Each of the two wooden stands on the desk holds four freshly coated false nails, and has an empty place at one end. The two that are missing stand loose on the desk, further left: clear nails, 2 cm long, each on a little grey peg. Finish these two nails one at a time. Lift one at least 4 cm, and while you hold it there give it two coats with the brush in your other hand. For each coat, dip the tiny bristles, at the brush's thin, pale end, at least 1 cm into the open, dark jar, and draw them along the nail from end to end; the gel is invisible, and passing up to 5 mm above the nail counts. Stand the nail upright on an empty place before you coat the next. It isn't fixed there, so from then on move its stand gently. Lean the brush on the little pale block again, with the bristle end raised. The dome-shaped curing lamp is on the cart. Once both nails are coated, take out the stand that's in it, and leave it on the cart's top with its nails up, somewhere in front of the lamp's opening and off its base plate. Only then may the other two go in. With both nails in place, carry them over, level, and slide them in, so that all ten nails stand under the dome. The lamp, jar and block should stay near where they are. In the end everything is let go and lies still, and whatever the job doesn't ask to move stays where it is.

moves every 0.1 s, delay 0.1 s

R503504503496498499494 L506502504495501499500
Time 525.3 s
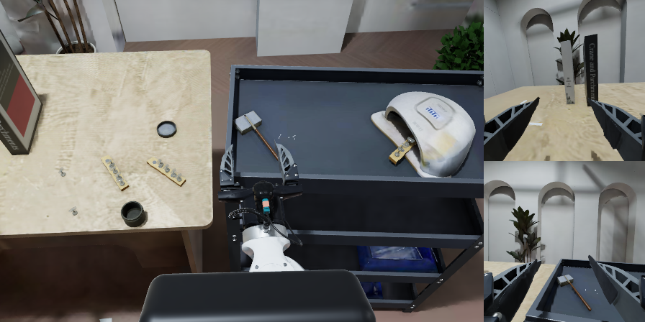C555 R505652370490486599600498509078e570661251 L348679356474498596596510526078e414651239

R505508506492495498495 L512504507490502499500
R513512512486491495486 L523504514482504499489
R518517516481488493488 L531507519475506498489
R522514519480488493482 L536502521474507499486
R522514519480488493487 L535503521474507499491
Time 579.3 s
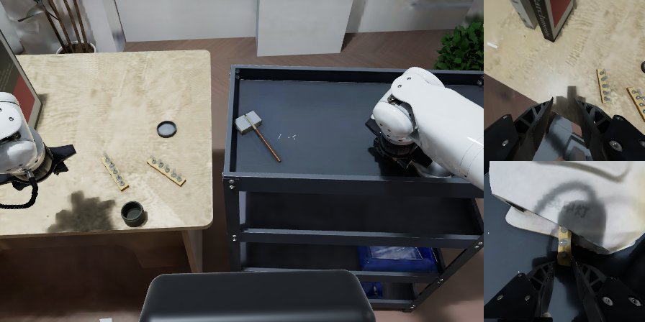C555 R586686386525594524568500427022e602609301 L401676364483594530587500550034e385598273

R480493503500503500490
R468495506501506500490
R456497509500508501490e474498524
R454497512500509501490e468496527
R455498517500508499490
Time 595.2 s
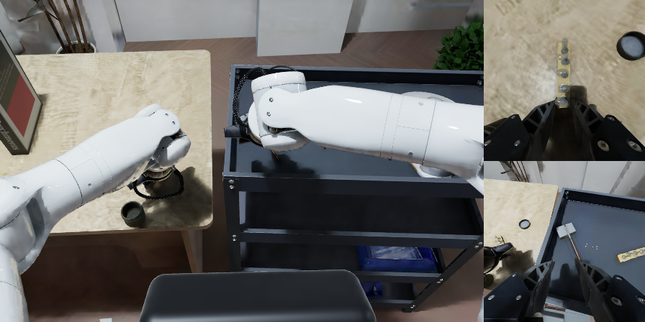C555 R507663385490585552598501518032e583591317 L448706383476594524570499572021e419618308

hold
hold
hold
hold
L500500500500499500514
L500500500501499500513
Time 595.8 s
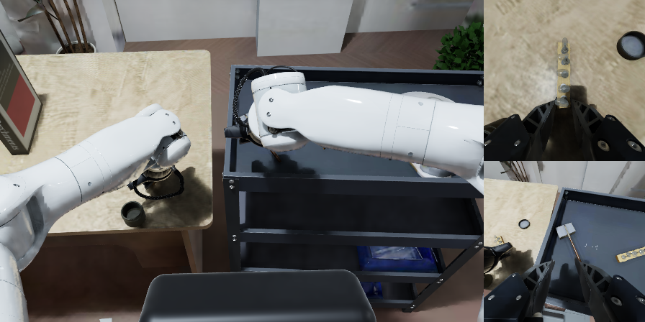C555 R507664385490585553598501518032e583591317 L448706383476594524570500572022e419617308

L500500500501500500510
hold
hold
hold
L501492498
L504485496
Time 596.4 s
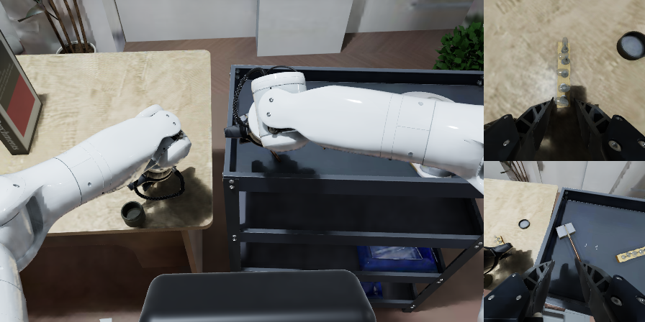C555 R508664385490585553598501518032e583591317 L448706382476594524570499572032e419617308

L505474496
L505468495
R493502500500498500500 L488469492501502501500
R486504499500496500500 L471474488502505501500
R469509499501492501500 L453478482503507502500
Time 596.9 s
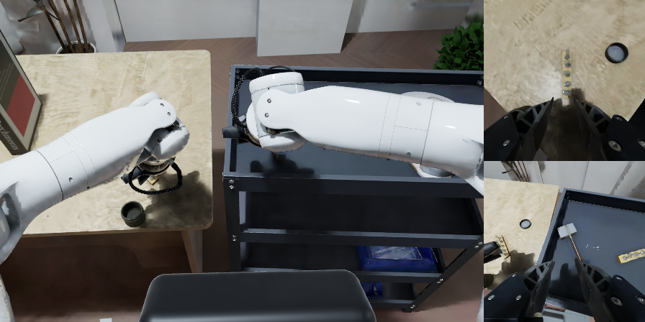C555 R506664385489584553598501519032e582592317 L447693378476594526572499570032e412611305

R456514499501488501500 L444479477504509503500
R446517498501485501500 L441480474503509503500
R443517499502484501500 L440480475503508502500
R441519498502484501500e464521508 L441480475504508502500
R441519497502484501500e463522506 L440480474504508503500
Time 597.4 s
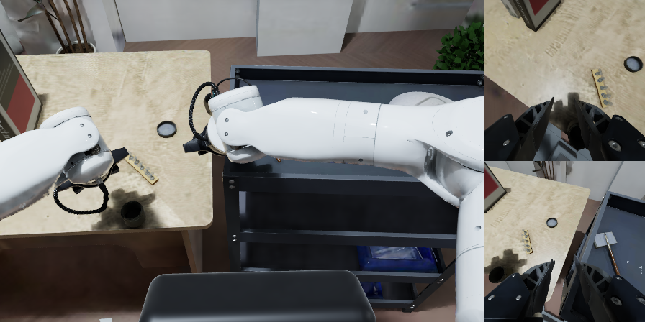C555 R481671385475582551590501543032e568596321 L420683367478591536583499556032e390602283

R441522497502484502500 L440480474503508503505
R443523499502484501500 L440479474503508503505
R451533498501484500500 L443480475503507502500
R456537498502484501500 L447481476503506502500
R475535498501491500500 L461486483503504502500
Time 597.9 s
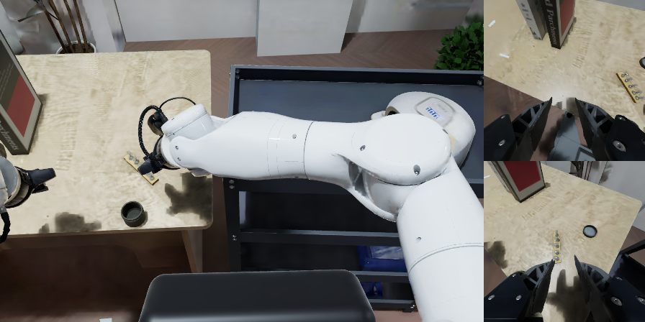C555 R452683383457579544573501568032e549605322 L392673354481588544592500540037e381594256

R488530499 L474490489502502501500
R496520501e490517494 L490495496
R499514500e496513496 L496497500
R499506500 L500498501
hold
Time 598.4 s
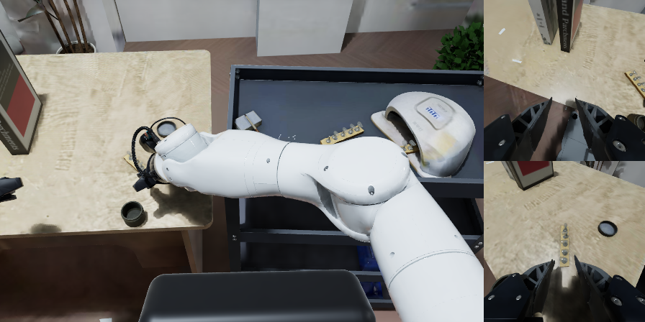C555 R447695383456579542570500572032e541612320 L383670349481587546593500537037e380591246

hold
hold
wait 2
R500505500
R499511500
R499519500500501500500
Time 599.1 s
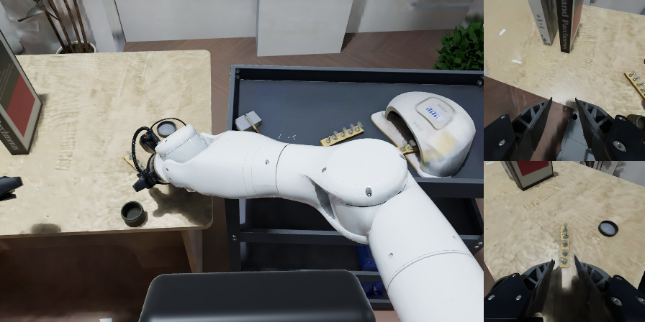C555 R447696383455579542570501572032e540613319 L383670350481586547593500537037e380591246

R499525500
R499522500
R499516501
R500510501
R501507500
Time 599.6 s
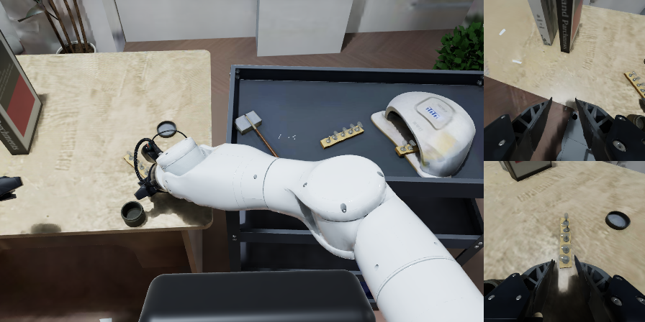C555 R446705383456579543570501571032e535618317 L383670350481586547593500537037e380591246

R501504500
R501502500
hold
hold
R500501499500501499467
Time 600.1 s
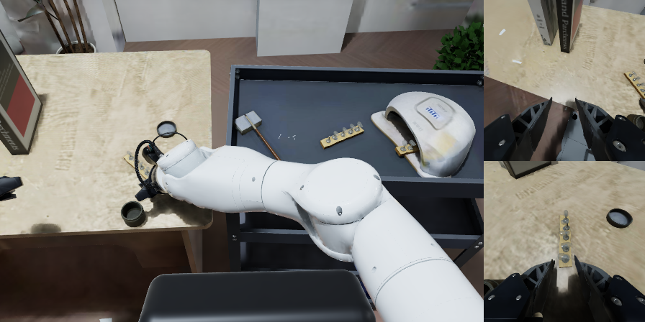C555 R446706383456579543571501571032e534619316 L383670350481586547593500537037e380591246

R500501500500501499467
R500500499500500500479
R501500500500500500479
R501500500500500500479
R500494500
